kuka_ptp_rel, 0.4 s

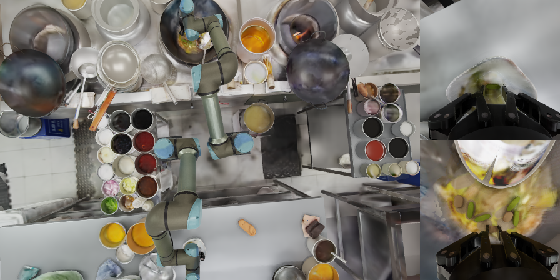R joints 100 -33 57 -127 -83 -54, 822 84 44, 17 15 -97, -90 43 -9, 23. L joints 269 -49 87 -129 -91 21, -691 114 31, 0 0 -100, -37 -93 0, 47. Camera -14 -1 1349, 4 -3 -100, -8 -100 3

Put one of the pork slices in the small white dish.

R: PTP_REL {A1 -0.05, A2 -1.11, A3 0.45, A4 0.57, A5 -0.13, A6 0.17}
R: GRIP(0.3)
L: PTP_REL {A1 -0.10, A2 -2.97, A3 -0.87, A4 3.87, A5 0.00, A6 0.22}
L: GRIP(46.3)
